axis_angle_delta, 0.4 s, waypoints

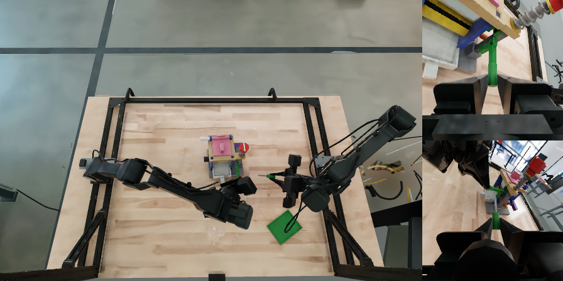R -35 -209 125, 36 78 -51, 88 -11 45, 13. L -39 -82 109, 73 -45 -51, 5 -71 70, 12. Camera -302 28 1027, 42 -1 -91, 0 -100 1

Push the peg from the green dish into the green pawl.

right position: 6.3 3.4 -1.3; rotation: -0.88 -0.21 0.42 9.9; gripper: 0.0
left gripper: 0.0
